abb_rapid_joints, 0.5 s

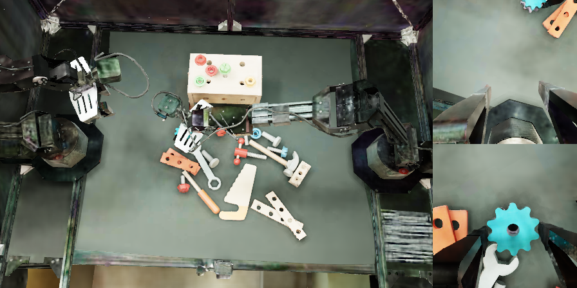R joints -2 39 -18 -12 46 30, 53 126 37, 17 38 -91, 90 -43 -1, 51. L joints 16 -51 44 1 74 -3, 59 300 215, 13 -36 -92, -94 -33 0, 49. Camera -320 25 1050, 32 1 -95, 4 -100 1
T_ROB_R: MoveAbsJ [-2.5,38.5,-17.6,-11.9,46.3,30.3], vmax, fine, tool0;
T_ROB_R: g_MoveTo 51.0;
T_ROB_L: MoveAbsJ [16.3,-51.1,44.0,1.3,74.2,-2.8], vmax, fine, tool0;
T_ROB_L: g_MoveTo 48.9;

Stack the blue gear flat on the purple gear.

T_ROB_R: MoveAbsJ [-2.3,37.8,-15.9,-12.4,44.5,31.0], vmax, fine, tool0;
T_ROB_R: g_MoveTo 11.1;
T_ROB_L: g_MoveTo 49.5;
